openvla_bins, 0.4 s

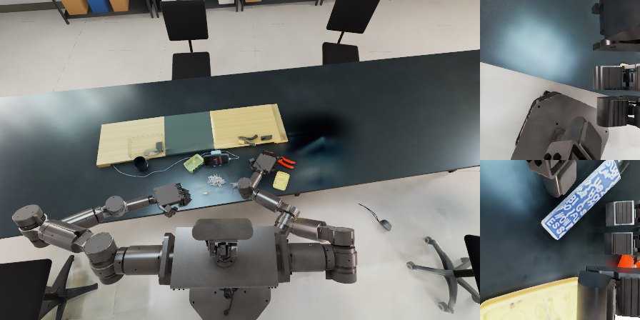R 153 37 1462, 7 40 91, -85 51 -15, 43, tips -59 -64 138, -69 -114 135, -45 -132 134, -5 -90 64. L -307 235 1215, -5 71 70, 61 -54 59, 10, tips -57 97 113, -55 109 109, -31 132 119, -11 105 32. Camera 1317, 2 -47 -88

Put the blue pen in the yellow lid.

129 130 131 128 128 128 76 128 125 126 130 133 125 130 133 125 128 128 128 128 128 128 128 128 128 20 128 128 128 128 128 128 128 128 128 128 128 128
